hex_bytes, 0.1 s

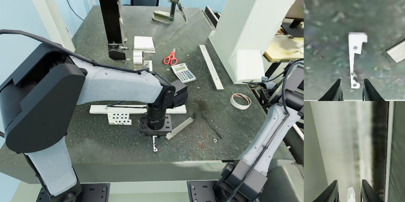R 570 592 487, -4 100 8, 100 4 -4, 25. L 20 511 269, 0 100 -2, 100 0 3, 25. Camera 559, 2 76 65, 100 -2 0

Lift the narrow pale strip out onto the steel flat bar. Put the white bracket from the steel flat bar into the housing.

7797DE7FF81A7E57FDBD8800800800800800800C09
